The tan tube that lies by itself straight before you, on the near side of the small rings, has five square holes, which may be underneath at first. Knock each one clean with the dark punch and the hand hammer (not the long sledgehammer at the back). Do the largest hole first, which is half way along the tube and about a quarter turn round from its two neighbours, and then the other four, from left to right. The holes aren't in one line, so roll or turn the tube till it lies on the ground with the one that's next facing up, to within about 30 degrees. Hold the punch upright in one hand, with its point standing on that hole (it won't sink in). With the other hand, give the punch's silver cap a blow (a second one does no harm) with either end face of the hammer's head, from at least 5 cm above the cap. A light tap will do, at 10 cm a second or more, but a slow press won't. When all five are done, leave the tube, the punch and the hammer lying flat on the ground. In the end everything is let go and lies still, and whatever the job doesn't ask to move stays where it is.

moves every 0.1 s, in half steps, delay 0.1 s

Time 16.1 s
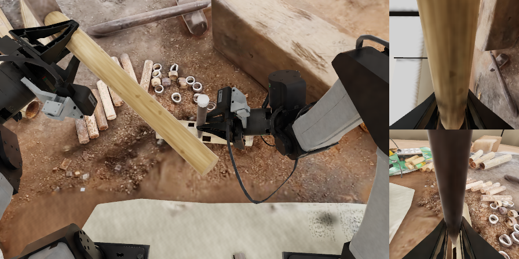C564 R499635320403524510509495600019 L456575329562500578500600500033

R508554503485510489490
R506532513491510492490
R506518519493508495490
R505510525495510494490
R503498531496510495490
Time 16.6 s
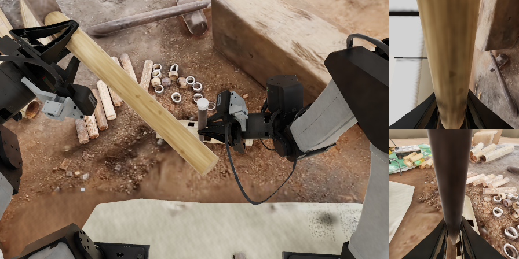C564 R500639320405528510511501599019 L456575329562500578500600500033

R504488539500510497490
R505476549502512499490
R507470557504512499490
R508468562507514499490
R508472562508514501490
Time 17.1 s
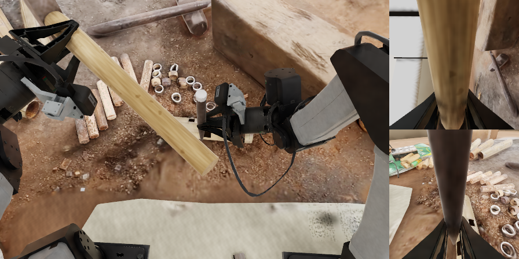C564 R500638324405530512514504599019 L456575329562500578500600500033

R508484543504510499490
R505494525500506500490
R506498516
R505498512
R505496512
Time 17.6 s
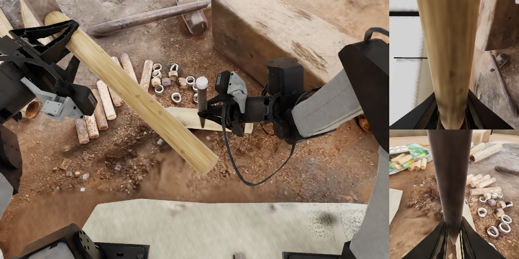C564 R500635329406530517518501598019 L456575329562500578500600500033

R503496510
R503496510
R500498506
R501500504
hold
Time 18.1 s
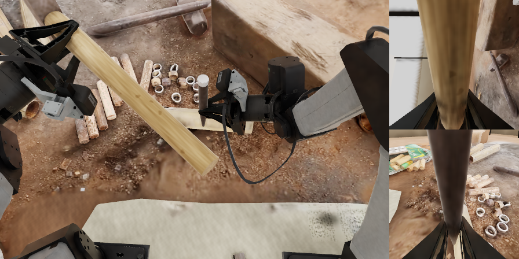C564 R501635330406530518519501598019 L456575329562500578500600500033

hold
hold
hold
R500504497
R500504497
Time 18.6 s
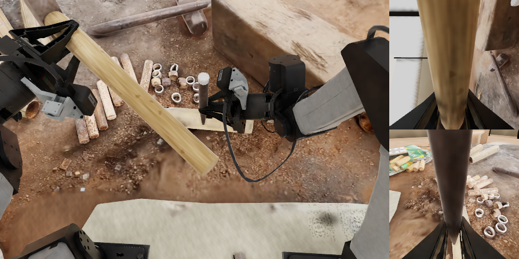C564 R501634331406529518519501598019 L456575329562500578500600500033

R498498486 L519500497500506500490
R496490474500496500490 L536500496500514500490
R499474477 L572500491500526500490
R500458479 L593500489500536500490
R505460503500502500490 L620500484500546500490
R512472526501508502490 L633500483498552501490
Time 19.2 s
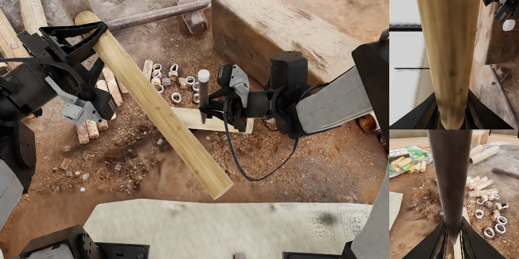C564 R501631331406530518519501598019 L469575327574500567500600500033

R514492538500510500490 L639496484500554500490
R513502539497510500490 L639488487504552502490
R505510522494506500490 L618486491504546502490
R502520506492504499490 L603488494503538500490
R500520497492502499490 L572490499506526500490
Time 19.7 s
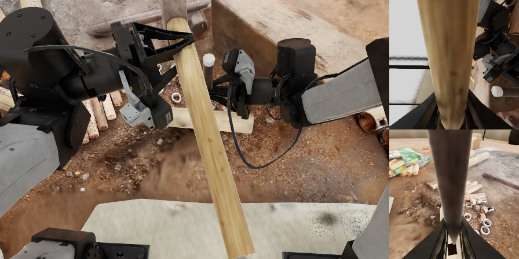C564 R503627337407528523523498597019 L499576323595502532499600498033

R500518497492502499490 L551490498504520499490
R500516497493502498490 L525490502504510499490
R500516497493500498490 L510488505
R500512497494500500490 L503486503
R500508497 L503486503
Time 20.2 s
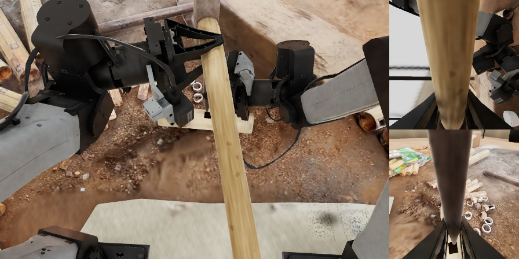C564 R503629337407529523524500597019 L507577322598501522499600498033

L501488502
L501488502
L501490502
L502494499
hold
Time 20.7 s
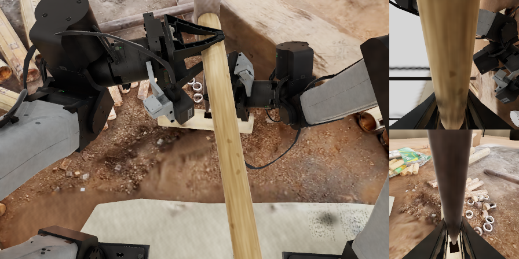C564 R503629337407529523524501597019 L507575323598501522499600500033

hold
hold
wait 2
R502506496 L506504495500502500490
R505512493 L514506488500504500490
R506516492 L512506490
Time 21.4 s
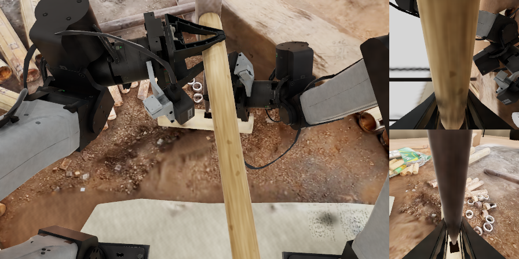C564 R503630337407529523524501597019 L508574322598500521499600501033

R506516492 L506508495
R504516489 L498508501
R502514487 L497508503
R501512486 L497508503
R501510486 L497508503
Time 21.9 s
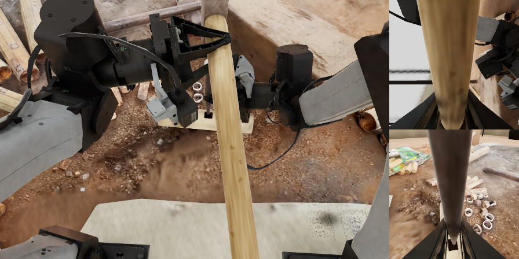C564 R504632337407529523525501597019 L510574321598500518500600501033

R501508486 L497508503
R501506486 L497508503
R501506486 L498508501
R502508487 L499508498
R502506490 L499508498
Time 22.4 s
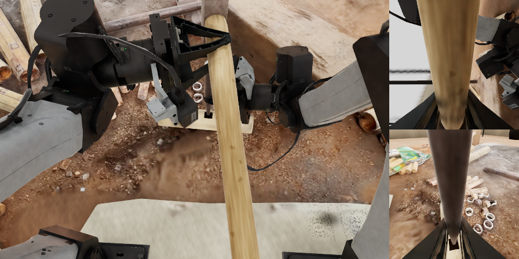C564 R504632337407529523524501597019 L510574321598500518500600501033

R500502494 L499508498
R500502497 L499508498
L499508498
L499506498
L499508498
L499506498
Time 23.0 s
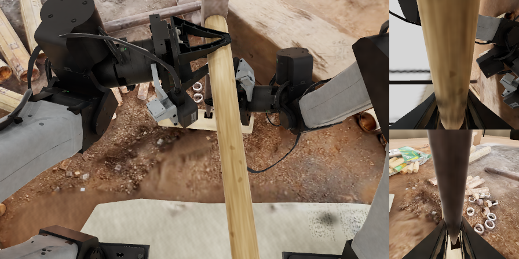C564 R504633336407529522524501597019 L510575321598500518500600501033

hold
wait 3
R502504499 L498496501
R500508500 L497494503
R500508500 L498540501
R500508500 L498586501
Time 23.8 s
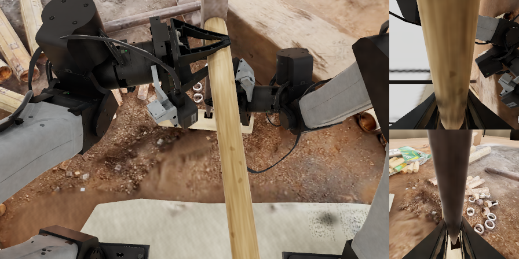C564 R504633336407529522524501597019 L509575321598500519500600502033

R500508500 L500632503494500502490
R500508500 L500656503485500505490
R500508500 L498560501487500503490
R500506500 L499460498490500503490
R500506500 L499398498487500500490
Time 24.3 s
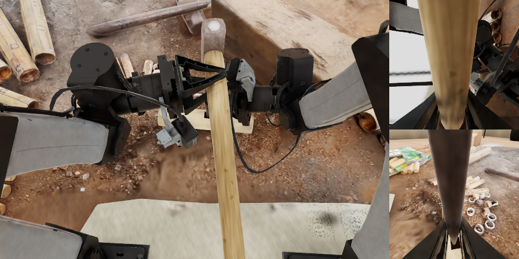C564 R504633336407528522523500597019 L510593320598500518499600504033

R501506502 L497360500
R500508497 L495372504512500495490
R499508493 L488396505520498493490
R498510486 L479432503519496494490
R499512477496500498490 L473458505510492497490
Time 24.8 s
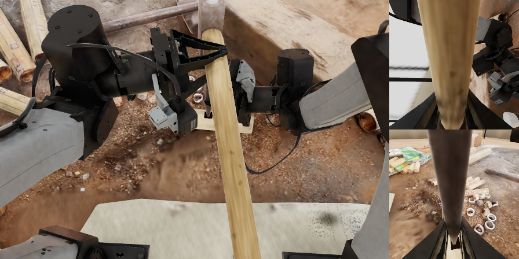C564 R504633336406528522523499597019 L508580321598503521498600496033

R499512472493498498490 L464462501509490498490
R497512466493498498490 L459464498509488498490
R497510460492496497490 L451472498509484498490
R496510456492496497490 L444484496504482499490
R496496461492496497490 L444492496502482499490
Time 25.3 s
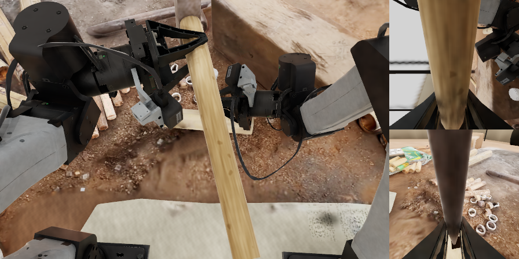C564 R504632333406527522522498598019 L500576322595501531499600499033

R495486467492496497490 L446492496502482499490
R493468485 L454490495502484499490
R492444506510502499490 L459490495502486499490
R463428521518496503490 L466490495502490499490
R434426525520488504490 L471492496500492500490
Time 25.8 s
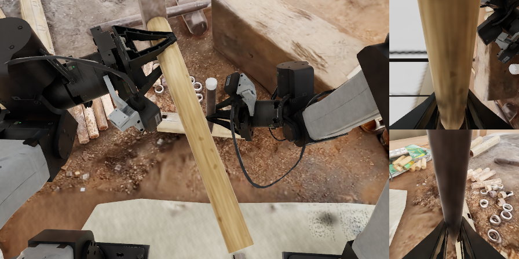C564 R504635327407533518522508597019 L490576323590501544499600500033

R402434533515482505490 L479494494
R387434546516482507490 L485494492500498500490
R386456548514482507490 L492492491
R392480540508484506490 L497492490
R415488533507488505490 L499492490
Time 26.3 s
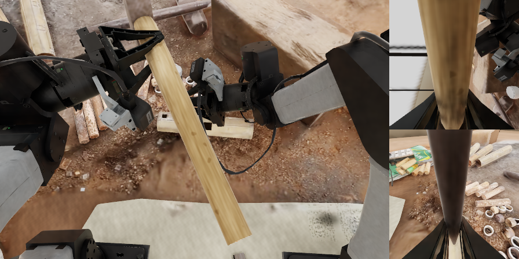C564 R486631332406532509511504599019 L486576323587501548499600499033

R434482527507492505490 L499494490
R459476519507496505490 L499492490
R473476515507496505490 L501494492
R481476511508498503490 L500496494
R482476510508498503490
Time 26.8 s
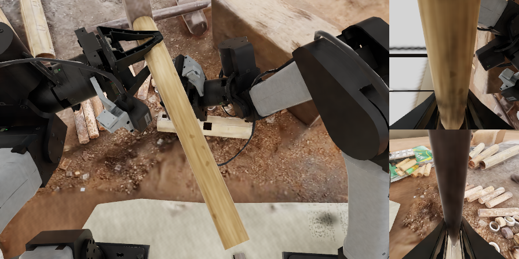C564 R479633335405531505507505600019 L486575322588501547499600500033

R481476508508498503490
R481476508508498503490
R484476509508498503490
R490478506505498503490
R495478507505498503490
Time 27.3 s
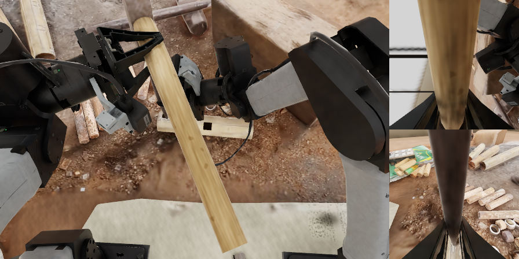C564 R477632335405531505507503600019 L486575322588501547499600500033

R498482504
R500486503
R501488502
R500488500
R500488500
R500490500
R500488500
R500488500
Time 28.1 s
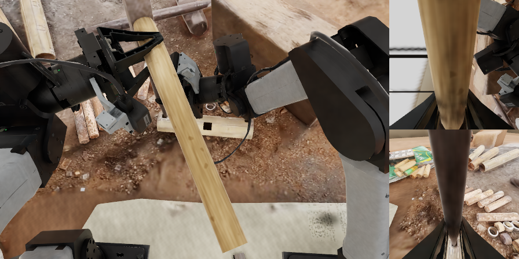C564 R476631336405530505507503600019 L486575322588501547499600500033

R501490502
R501490502
R501490502
R500492503
R501494502
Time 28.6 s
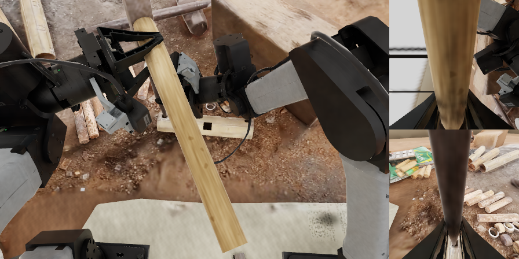C564 R476631336405530505506502600019 L486575322588501547499600500033

hold
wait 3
R499506498 L496498501502498499490
R497514497500500503490 L491498502502496499490
R499518498 L494500502
R502528496
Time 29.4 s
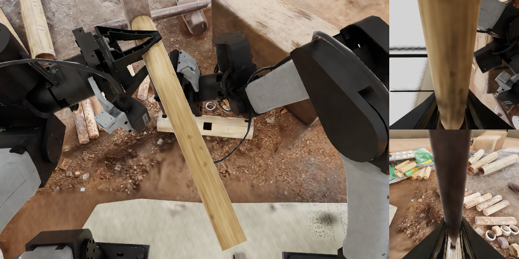C564 R476629336404528506506499600019 L485575322588501548499600500033

R502540493490500498490
R503544492490500498490
R503546492487502498490
R503548492486502496490 L499504498
R505552490485502495490 L499506498
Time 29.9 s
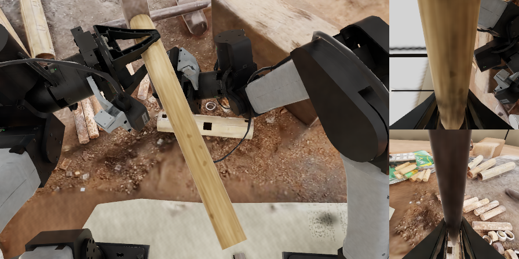C564 R475627337403525506505495600019 L485574323588500548499600501033

R505554490485502495490 L499506498
R505554490485502495490 L500506500
R506546492488502495490 L500504500
R505526493492502497490
R503512495
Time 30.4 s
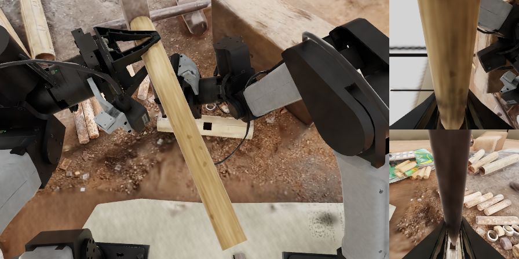C564 R475632336404527505505500600019 L485575322588500548500600500033

R502508496
R503506497
R502506499
R502504499
R502504499
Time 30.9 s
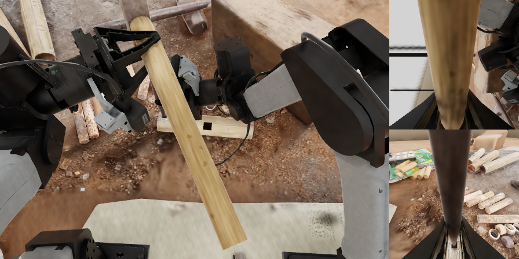C564 R476632336404527505506501600019 L485575322588500548500600500033

R502504499
R502504499
R502504499
R500504500
R500504500
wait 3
L500546500
L500592500
L500636503490500501490
L499662508482500500490
L500566506484500500490
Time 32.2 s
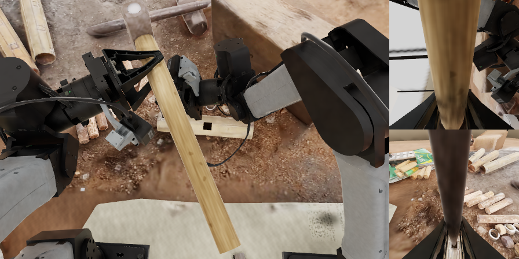C564 R476632336404527505506501600019 L485587322588497548499600507033

L500470503484500500490
L499398498490500498490
L500360503
L499376508516502500490
L499408508518502500490
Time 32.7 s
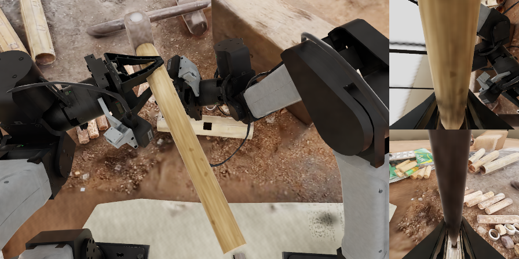C564 R476632336404527505505501600019 L485583321587504549500600494033

L502452506511502501490
L502476506
L501474507
L501472507506502500490
L501472507506502500490
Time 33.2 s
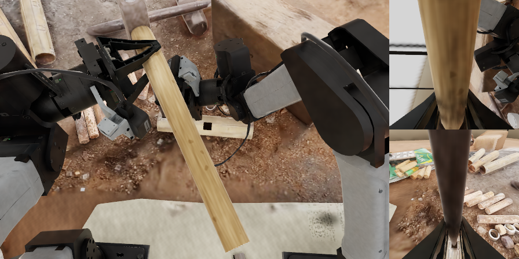C564 R476632336404527505505501600019 L485578322587502550500600497034

L501478504506502500490
L501492502
hold
hold
hold
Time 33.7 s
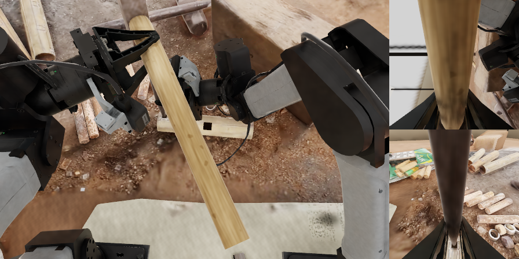C564 R476632336404527505505501600019 L485574322587500549499600500034

hold
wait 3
R502506496 L516500491500508500490
R501510492500498500490 L533500483500514500490
R500512482 L556500473500524500490
R498514473500494500490 L577498461500532500490
